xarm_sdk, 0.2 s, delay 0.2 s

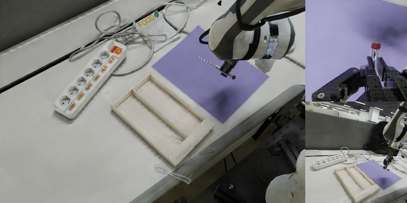R 397 -146 90, 7 4 -100, -33 94 1, 13. Camera 98 370 872, 39 -29 -87, -59 -80 0
arm.set_servo_cartesian([397.4, -146.0, 90.3, 179.1, 4.3, -160.9])
arm.set_gripper_position(125)

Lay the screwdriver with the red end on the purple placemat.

arm.set_servo_cartesian([434.1, -199.2, 42.1, 179.4, 0.4, -171.6])
arm.set_gripper_position(4)
